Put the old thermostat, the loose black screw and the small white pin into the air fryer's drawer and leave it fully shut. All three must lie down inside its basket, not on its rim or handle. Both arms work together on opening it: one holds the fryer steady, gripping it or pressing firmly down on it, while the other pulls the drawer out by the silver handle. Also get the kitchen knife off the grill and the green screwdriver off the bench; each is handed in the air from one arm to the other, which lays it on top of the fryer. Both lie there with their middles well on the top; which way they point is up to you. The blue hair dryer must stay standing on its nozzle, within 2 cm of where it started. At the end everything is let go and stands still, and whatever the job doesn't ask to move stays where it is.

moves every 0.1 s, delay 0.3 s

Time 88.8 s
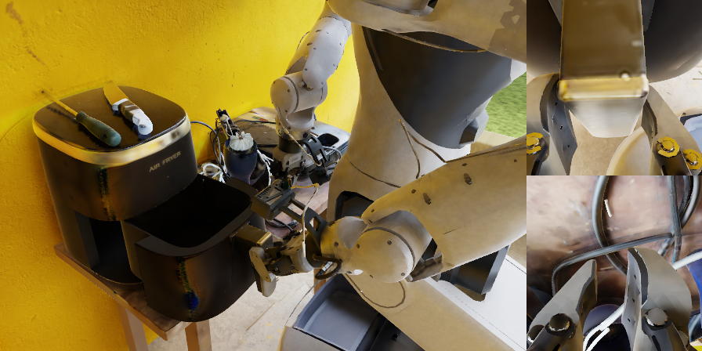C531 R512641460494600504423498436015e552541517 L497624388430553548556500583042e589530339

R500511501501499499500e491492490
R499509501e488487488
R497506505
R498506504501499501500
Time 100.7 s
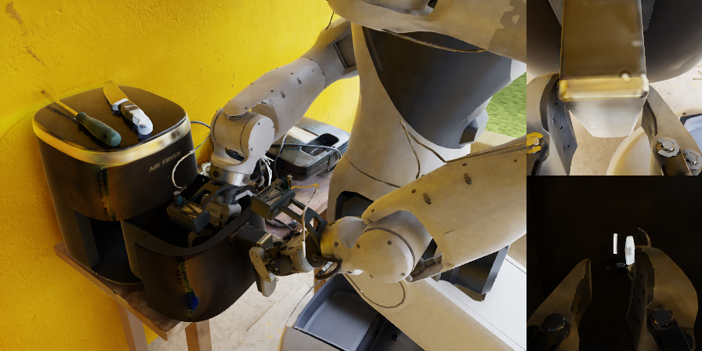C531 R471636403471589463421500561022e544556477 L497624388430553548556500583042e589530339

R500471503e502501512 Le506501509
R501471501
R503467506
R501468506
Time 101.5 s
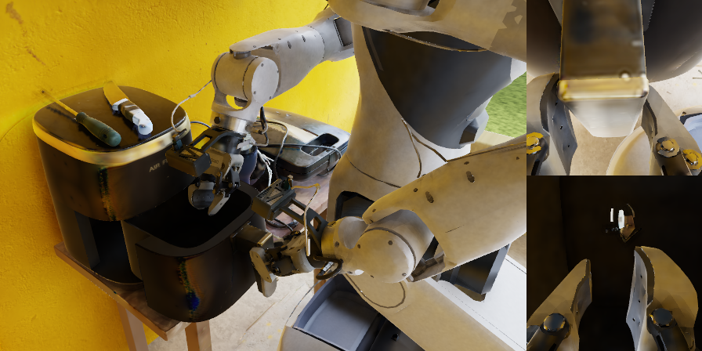C531 R473613407472589463421500561022e543551489 L497624388430553548556500583042e590531341

R512479513 L475500518
R512482514 L472500520
R512482514 L472500520
R513482517499500501500 L470500522
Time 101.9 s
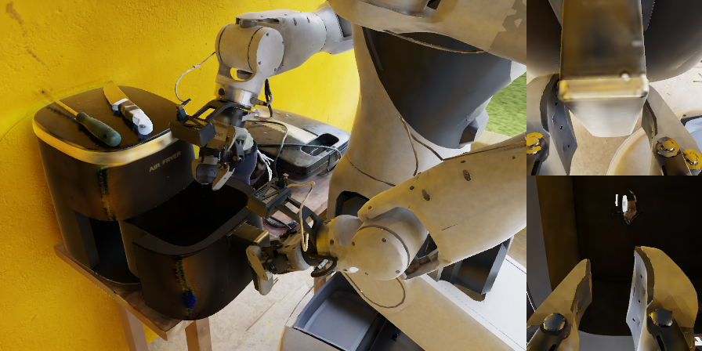C531 R476603412471588463421500561022e544550495 L493624391430553548556500583042e590535343

R512484516 L471500520
R512487518498502502500 L472500520
R513488521497503503500e514495529 L470500521
R512490521497503502500e514494528 L471500520
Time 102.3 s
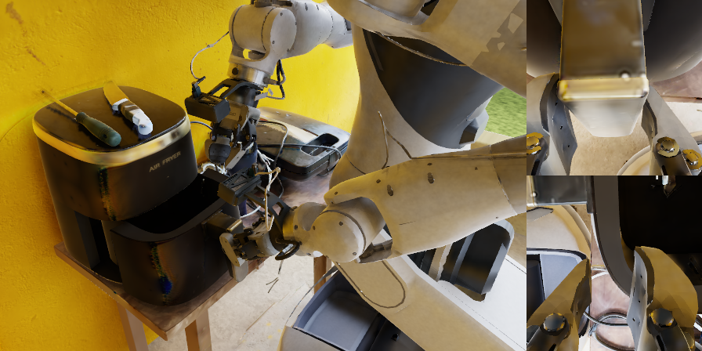C531 R482596420470588463421500562022e548549506 L480624400430553548556500583042e585546345

R514492524498503503500 L472500520
R516491527496504504500 L472500520
R511493519497503503500 L481500514
R510494518497503502500 L490500507
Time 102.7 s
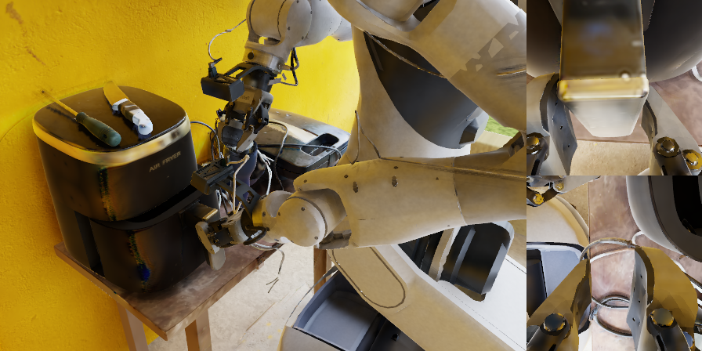C531 R487593428466585461424499565022e554548515 L470624406430553548556500583042e579555347

R511493520497504503500 L495500504
R510493521497504502500 L496500503
R507495509 L497500502
R505496508499501501500 L497500502
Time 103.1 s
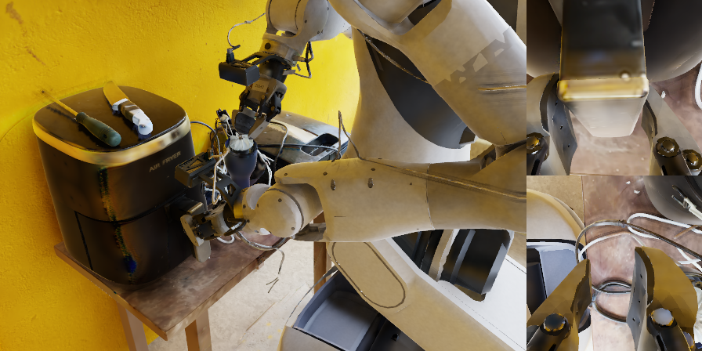C531 R491591437460582460429499570022e562549524 L465624410430553548556500583042e575560349

R506496509498501502500 L497500502
R505496510498502502500 L498500502
R504497508 L498500502
R503496505499501501500 L498500502
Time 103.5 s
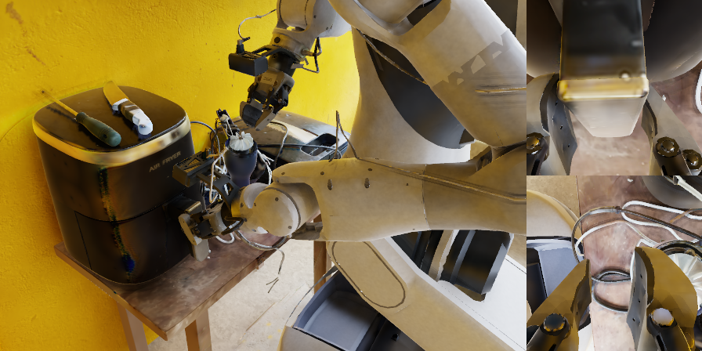C531 R494589442457581459430500572022e568550528 L464624411430553548556500583042e575561349

R502497504 L498500501
R502498504 L498500501
R502498504499501501500 L498500501
R503497503 L498500501
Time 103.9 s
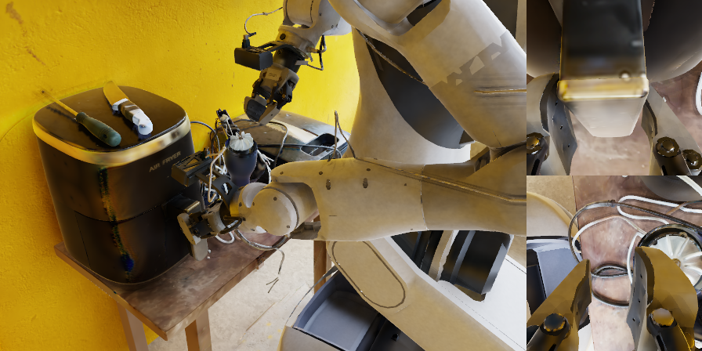C531 R495588445456580459431499573022e572550531 L464624411430553548556500583042e574561349

R503497503 L498500502
R501498502 L498500502
L498500502
L498500502
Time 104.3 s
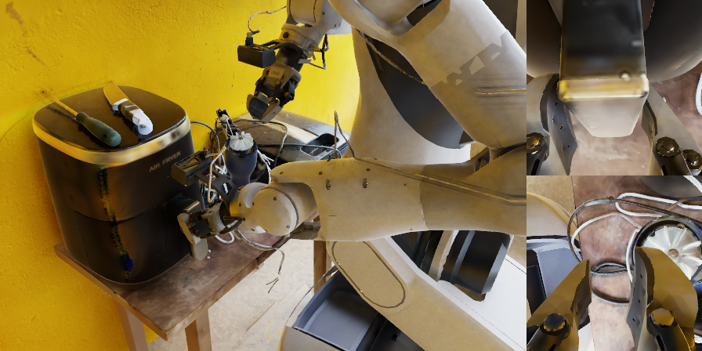C531 R496588447455579459432499574022e574550532 L464624411430553548556500583042e574561349

L498500502
L498500502
L498500502
L498500502
L498500502
L498500502
L498500502500500500529
L498500502500500500529
L498499501500500500525
L499500499500500500507
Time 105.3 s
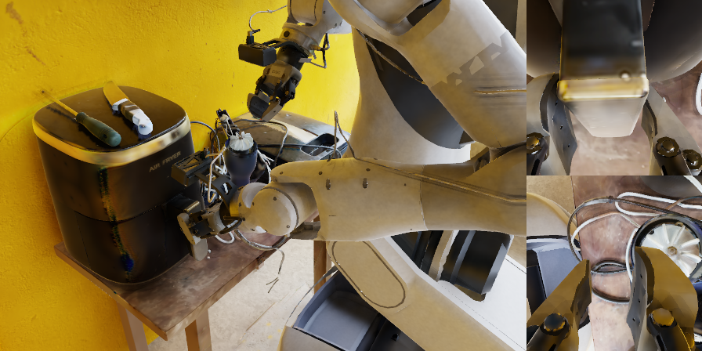C531 R497588447455579459432500573022e574550532 L464624411430553548557500582054e574561349

hold
hold
hold
hold
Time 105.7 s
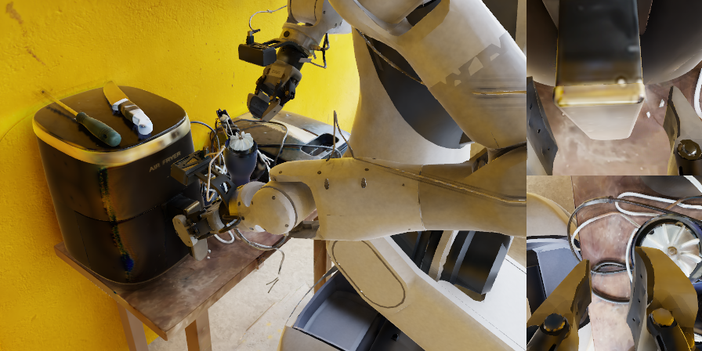C531 R497588447455579459432500573022e574550533 L464624411430552548557500582069e576559348

hold
L508492494
L515484489
L520480486
L521479486
L521480486
L520480485
L512488491
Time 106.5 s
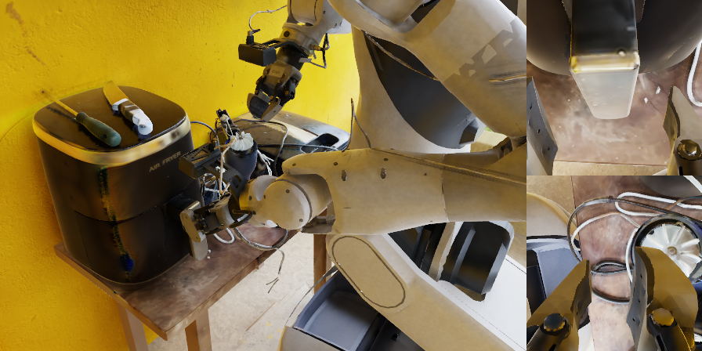C531 R497588447455579459432500573022e574550533 L471616406430552549557500582069e581552346

L505497496
hold
hold
hold
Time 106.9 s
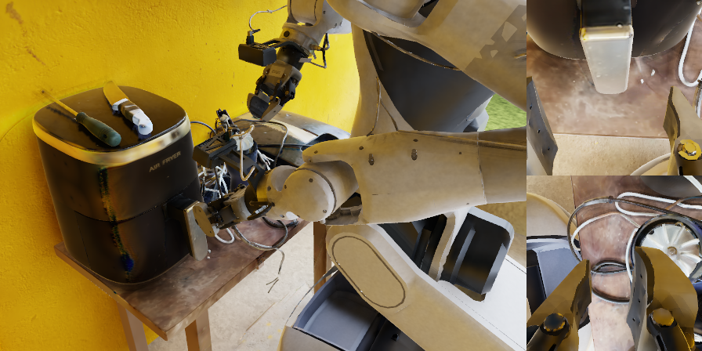C531 R497588447455579459432500573022e574550533 L475612403430552548557500582069e585546344

hold
hold
hold
hold
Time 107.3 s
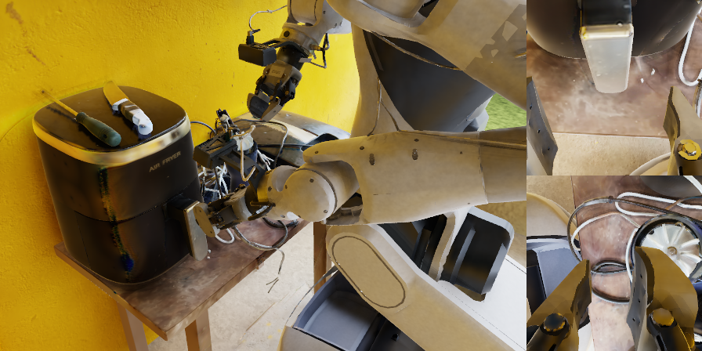C531 R497588447455579459432500573022e574550533 L475612403430553548557500582069e585546344

hold
hold
hold
hold
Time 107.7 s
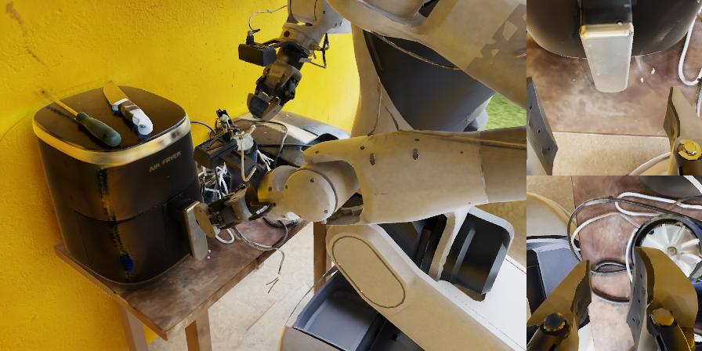C531 R497588447455579459432500573022e574550533 L475612403430553548557500582069e585545344

hold
hold
hold
hold
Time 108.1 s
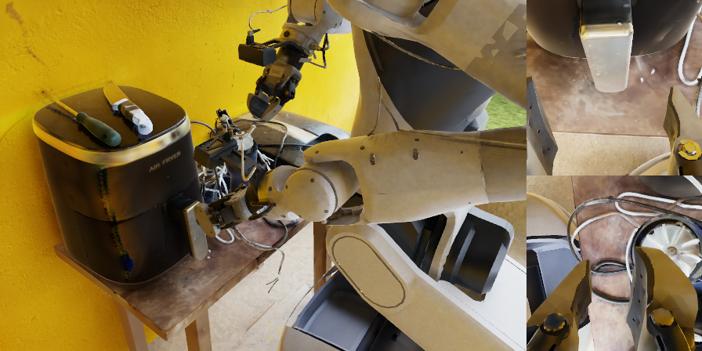C531 R497588447455579459432500573022e574550533 L475612403430553548557500582069e585545344

done
